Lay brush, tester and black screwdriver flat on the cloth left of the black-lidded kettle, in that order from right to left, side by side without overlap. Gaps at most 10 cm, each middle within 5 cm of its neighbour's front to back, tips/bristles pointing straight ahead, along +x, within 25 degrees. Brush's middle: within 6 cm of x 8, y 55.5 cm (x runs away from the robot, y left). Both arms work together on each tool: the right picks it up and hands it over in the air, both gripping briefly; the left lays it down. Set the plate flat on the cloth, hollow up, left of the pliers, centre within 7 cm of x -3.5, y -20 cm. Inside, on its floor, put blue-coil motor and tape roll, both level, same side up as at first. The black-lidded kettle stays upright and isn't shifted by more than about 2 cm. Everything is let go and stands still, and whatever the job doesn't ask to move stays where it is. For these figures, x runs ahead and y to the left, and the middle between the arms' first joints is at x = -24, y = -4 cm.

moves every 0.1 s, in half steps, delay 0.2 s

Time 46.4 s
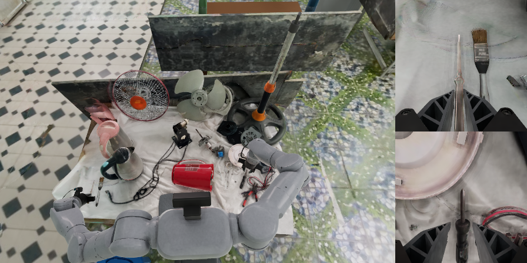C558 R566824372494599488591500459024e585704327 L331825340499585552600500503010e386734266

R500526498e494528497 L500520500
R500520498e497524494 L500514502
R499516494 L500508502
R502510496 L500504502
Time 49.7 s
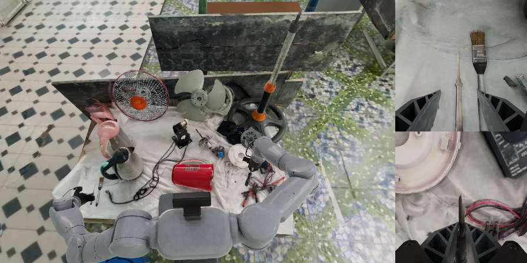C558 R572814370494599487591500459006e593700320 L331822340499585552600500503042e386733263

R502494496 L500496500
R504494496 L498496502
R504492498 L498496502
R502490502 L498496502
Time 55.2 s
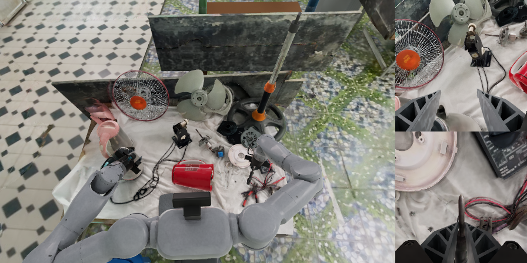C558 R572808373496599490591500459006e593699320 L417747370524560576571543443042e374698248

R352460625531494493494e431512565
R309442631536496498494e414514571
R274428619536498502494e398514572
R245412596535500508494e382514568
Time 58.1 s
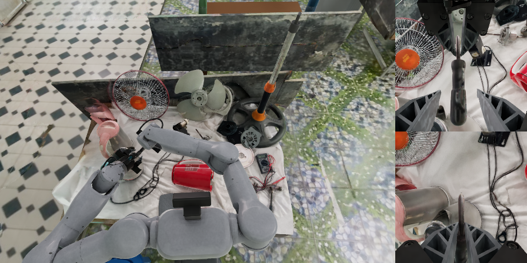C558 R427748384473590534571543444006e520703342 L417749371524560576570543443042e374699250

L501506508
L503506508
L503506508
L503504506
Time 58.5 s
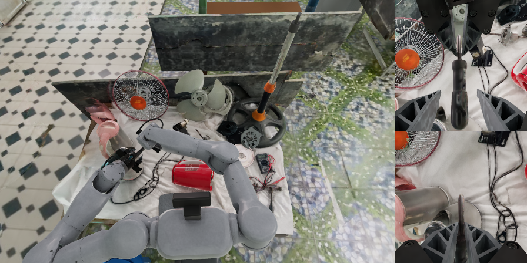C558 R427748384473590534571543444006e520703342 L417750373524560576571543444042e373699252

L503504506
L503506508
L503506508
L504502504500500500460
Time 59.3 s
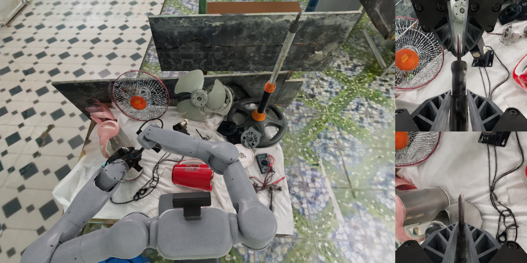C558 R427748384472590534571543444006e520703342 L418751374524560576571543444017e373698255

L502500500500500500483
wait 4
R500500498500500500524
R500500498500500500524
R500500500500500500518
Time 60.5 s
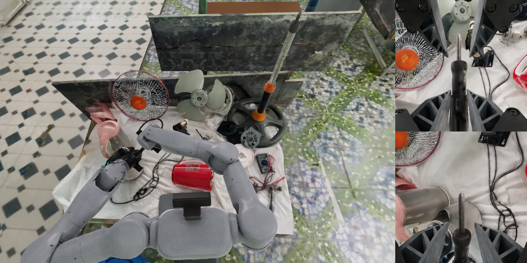C558 R427748384473590534571543444029e520703342 L418751374524560576571543444017e372698255

R504494498
R505486494
R507478495
R507474495e515466510
R506478497e515464510
R509480507
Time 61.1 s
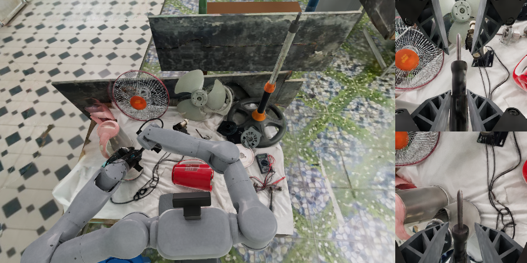C558 R428746381472591532570542443029e521701342 L418751374524560576571543444017e372698255

R506490505
R502496502
hold
hold
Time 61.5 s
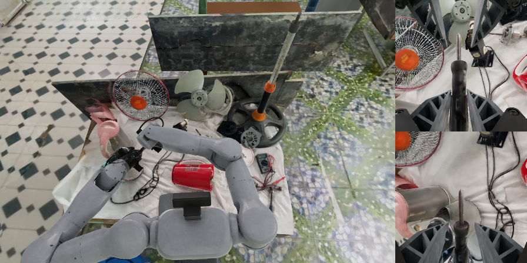C558 R429743382472590533571543443029e522698343 L418751374524560576571543444017e372698255

L492500503e500502498
L469502511500496500490e500504498
L436504519502488502490e503508494
L405508524502482504490e505514490
L379512525502478502490e505520490
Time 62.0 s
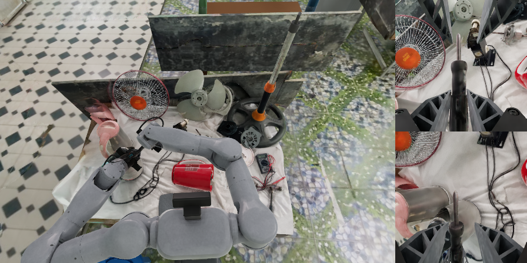C558 R429743382472590534571543444029e522698343 L410752377519560577573544448017e373700254

L353516525502474502490e507526489
L334522515500472502490e509530491
L321530503500470500490e511536491
L314540488498466500490e511540493
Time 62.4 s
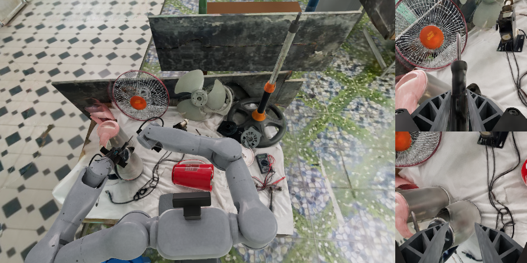C558 R429743382472590534571543444029e522698343 L385755381507560579579545459017e374704253

L314552472496466498490e512542499
L324564457495466493490e514544503
L335580440491466491490e515548508
L357592429489470487490e517548514
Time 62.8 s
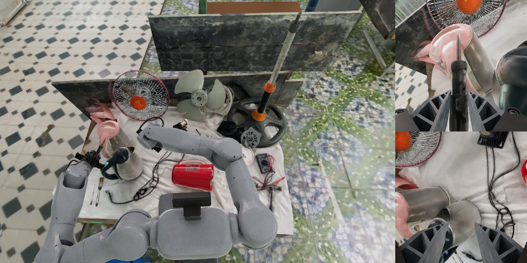C558 R429743382473590534571543444029e522698343 L348765376490563577587543476018e376711253

L379602423488472485490e516548518
L404612417486474482490e516546522
L432616418486476480490e517544526
L456618421486480480490e517542528
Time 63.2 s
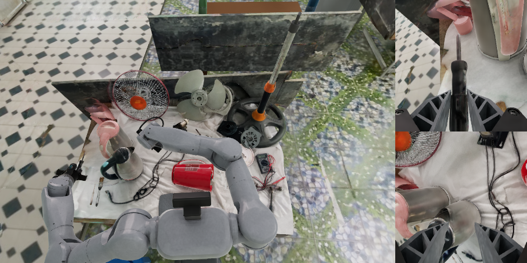C558 R429743382473590534571543444029e522698343 L323785361482571568594533490018e379720256

L479614427486484478490e517538530
L497608433486486478490e515534530
L510594445488488481490e515528528
L519582454490492483490e513524526
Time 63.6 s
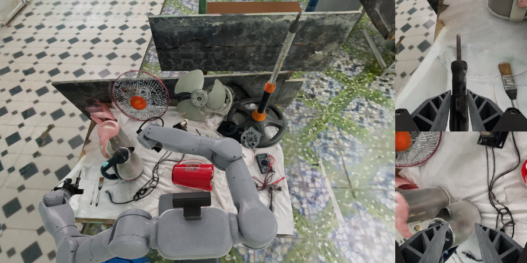C558 R429743382473590534571543444029e522698343 L318810344486581557599517500018e382728262

L522566464492494485490e510518523
L519548474493496487490e508512517
L514528483497498494490e505508511
L507512495e504504502
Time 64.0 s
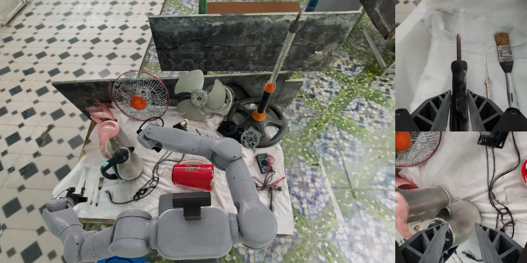C558 R429743382473590534571543444029e522698343 L321821338492585552600508503018e384731265

L504506496
L502504498
L502504498
L502504498
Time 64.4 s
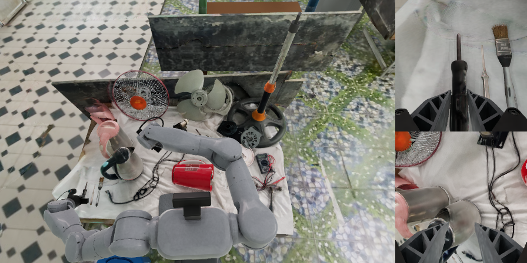C558 R429743382473590534571543444029e522698343 L321822337492585552600508503018e385732266

L504502498
L504502498
L502504498
L502504498
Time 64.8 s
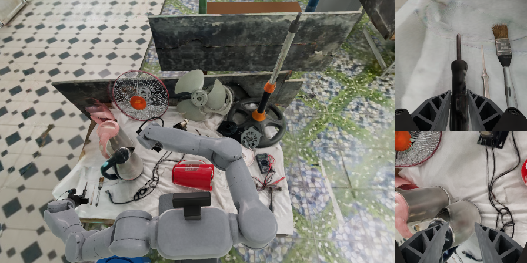C558 R429743382473590534571543444029e522698343 L321822337492585552600508503018e385732266

L502504498
L504504498
L504502500
L504502498
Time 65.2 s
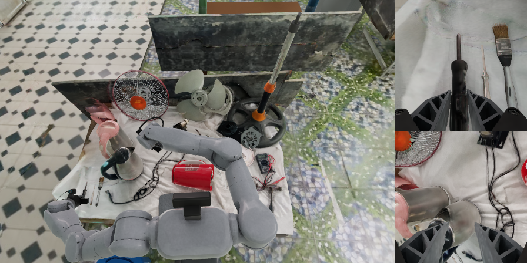C558 R429743382473590534571543444029e522698343 L321822337492585552600508503018e385732266

L502504498
L502504498
L502504498
L502504498
L502504498
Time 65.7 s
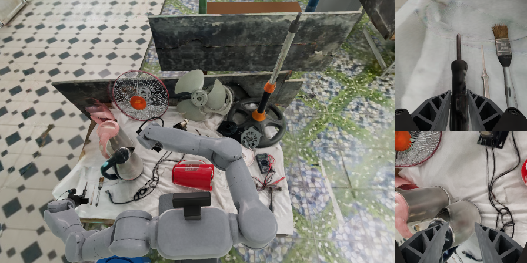C558 R429743382473590534571543444029e523698343 L321822337492585552600508503018e385732266

R511506507e510504501 L502502498
R539528530496508500500e528516503 L502502498
R582560559490516499500e554534506 L502502498
R631594578484526498500e582550503 L502502498
R678624585480532498500e607562495 L502502498
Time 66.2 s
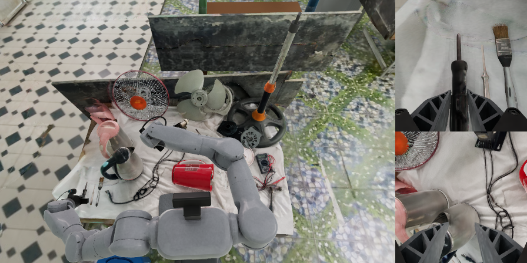C558 R436748387474591533568541440029e529701343 L321822337492585552600508503018e385732266

R717650577479536494500e623568481 L502502498
R753668557477540490500e632570466 L502502498
R779678525475542487500e636564450
R680612507483526492500e586538463
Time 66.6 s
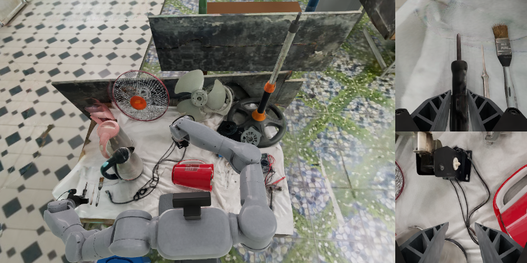C558 R475774402484596525553530421029e548712341 L321822337492585552600508503018e385732266

R687606483483526490500e583532454
R725620461483528488500e599530438
R683598465485524486500e576522450
R672580450487522487500e566512449
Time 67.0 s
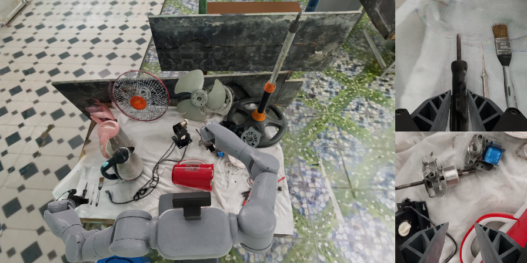C558 R522801400497599514536514408029e569719331 L321822337492585552600508503018e385732266

R688578433487520487500e575508440
R724586415484524482500e580504430
R669558427487518487500e558498446
R602532452491512491500e534498467
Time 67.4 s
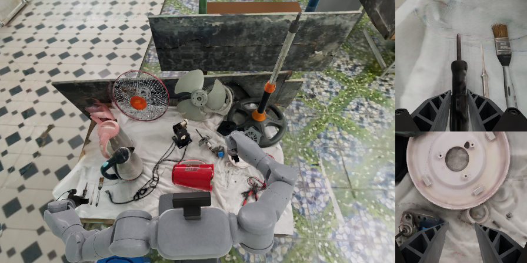C558 R554814389506600506525505403029e582721322 L321822337492585552600508503018e385732266

R543512478496506496500e514500485
R509504495
hold
hold
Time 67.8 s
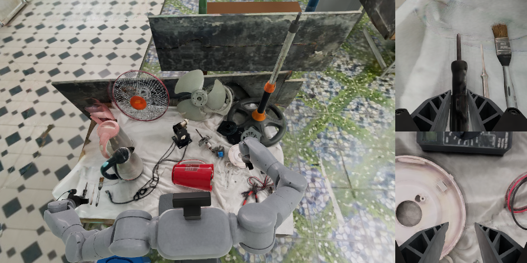C558 R566818383511599502520500402029e587722316 L321822337492585552600508503018e385732267

hold
R502512498500500500495 L500508500
R504520496500500500495 L500516500
R506528497 L502524500
R504530496 L502524500
R505530494 L500524500
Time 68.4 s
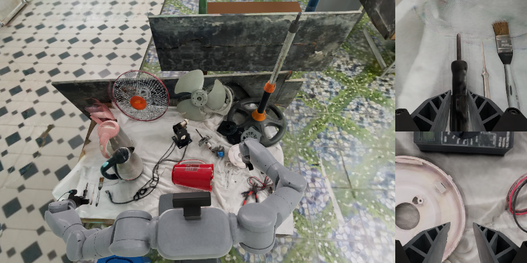C558 R567821383511599503520501402024e587722316 L321825337492585552600508503018e385733269

R502530496 L500520502
R502522496e488520495 L500514502
R500514498e491518493 L500508502
R496510496 L500506500
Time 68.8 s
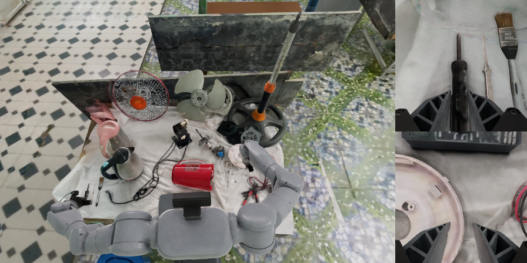C558 R568826383511599503520500402024e585725316 L322829337492585552600508503018e386733273

R498508496 L500506500
R500504500500498500475 L502506498498500498517
R500502500500498500475 L502504498498500498517
R498502500500500502488 L500502498500500500514
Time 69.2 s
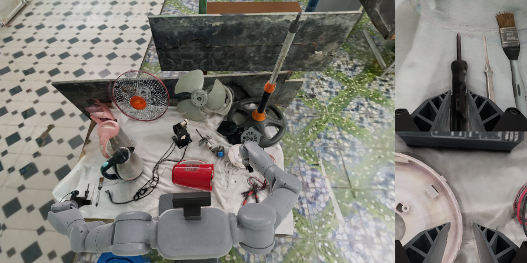C558 R568827383511599502520500402011e584727315 L322830337492585552600507503019e386733275

hold
hold
hold
hold
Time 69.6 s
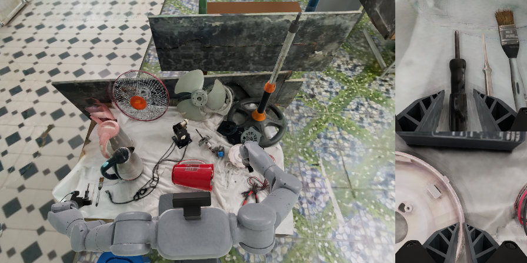C558 R568827383510599502520500402004e584727315 L322830337493585552600507502033e386733275

R497500494 L500492500
R496498485 L500482500
R494494479 L498476498
R498492480 L494472497
R498488482 L496470498500500502540
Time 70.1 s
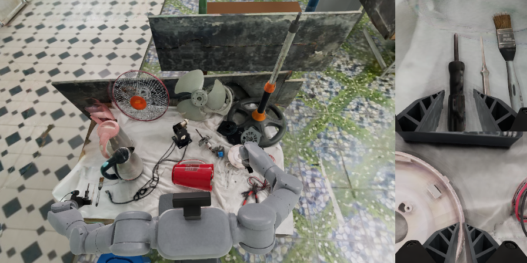C558 R567827381510599503521501402004e586726314 L322827337493585552600507503033e385733271

R498486484 L496470498500500502540
R499482488 L496472498498502500532
R501480490 L496472500498500500513
R503478494 L496470502
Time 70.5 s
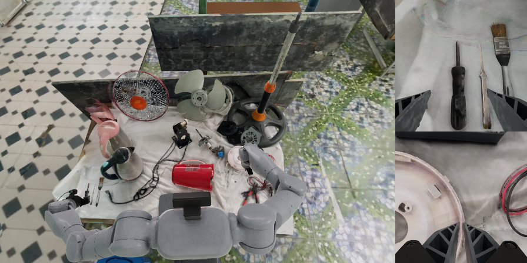C558 R566825377510599502521500402004e588725312 L322822337493585552600507503074e385732266

R502476496 L498470498
R502474500 L496470498
R502474504 L496470500
R502478504e505500494 L496474500
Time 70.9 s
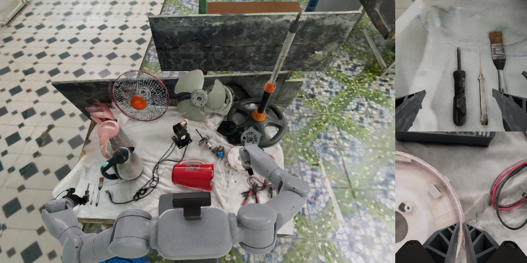C558 R566821376510600502521500402004e590724311 L322816337493585552600507503078e384730262

R502480504 L498480500
R502490500 L498488498
R502496500 L498494500
hold
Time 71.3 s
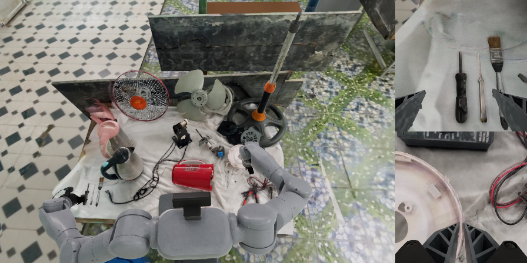C558 R566818377510600502520500402004e591723310 L322813337492585552600507503078e383729260

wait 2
R504498498502494496497e502498498
R510500497505476492497e511492489
R513502487509454489497e522484480
R513504473509436487497e534476467
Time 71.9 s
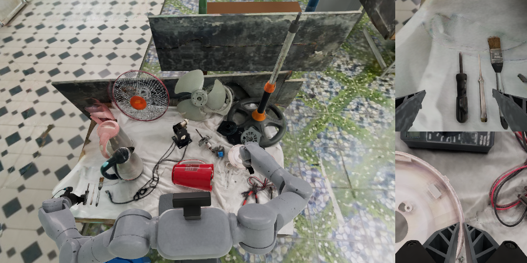C558 R567817377512599505528502404004e593722308 L321812337492585552600507503078e383729260

R501504450505422486497e538470460
R486506426501412490497e541464454
R470508398494410495497e541460450
R465508376488414499497e537458450
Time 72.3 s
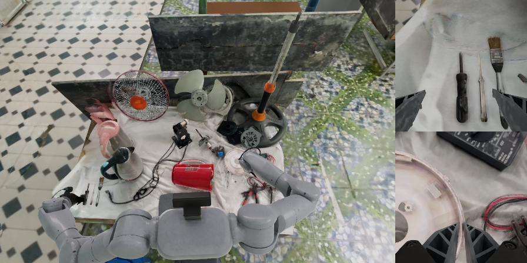C558 R566818369513597519575503434004e598717302 L321812337492585552600507503078e383729260

R464504363486422503497e533458453
R468498368483436504497e526462461
R478496389484454502497e517470470
R487496430490472501497e510482483
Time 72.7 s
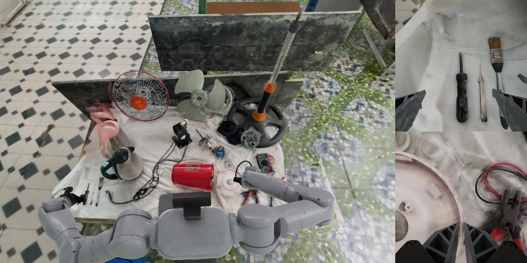C558 R558819344502599515599500485004e604710294 L321812337492585552600507503078e383729260

R495498469496490502497e505492492
R499498492
hold
hold
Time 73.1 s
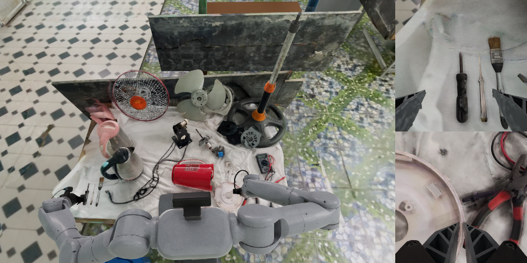C558 R556818336500599511600500497004e606707291 L321812337492585552600507503078e383729260

hold
R494502495500494500497e500500502
R485506488500478500497e498502504
R472512475500460500497e497504508
R463514466500452500497e497506510
R466512462500454500497e497504508
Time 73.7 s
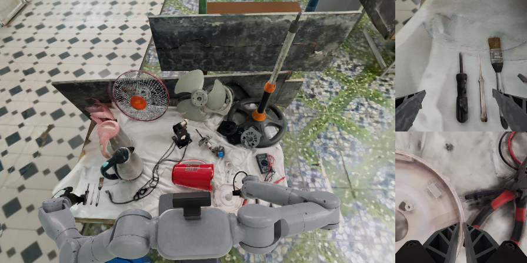C558 R554820333499599511599500512003e606707292 L321812337492585552600507503078e383729260

R476506475500470502497e497502506
R491502489498488500497e500500504
hold
hold
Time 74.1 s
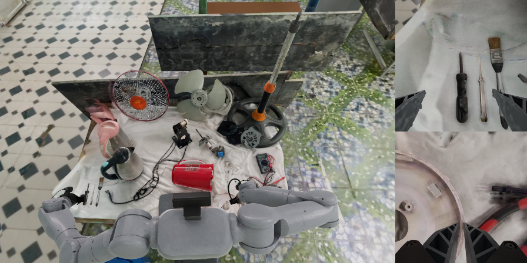C558 R550821328497599510594500533003e606708293 L321812337492585552600507503078e383729260

hold
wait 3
R500510500
R500518500
R500524500
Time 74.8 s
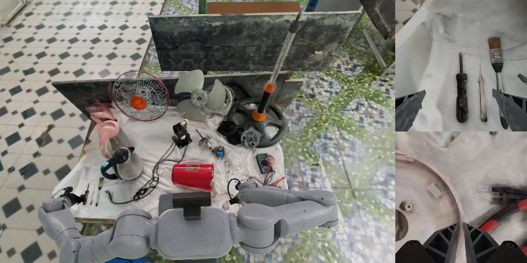C558 R549822328497599510594500534003e605709293 L321812337492585552600507503078e383729260

R498528498
R498526498
R498524496
R500516496
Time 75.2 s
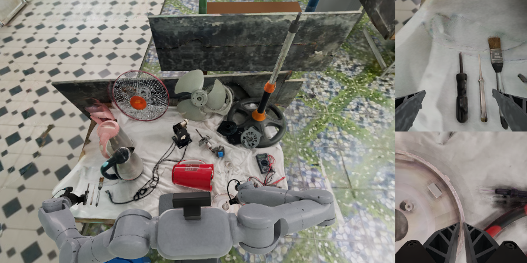C558 R549826329497599510594500534003e604711295 L321812337492585552600507503078e383729260

R500510496
R500508498
R500508500
R500506498500500502516
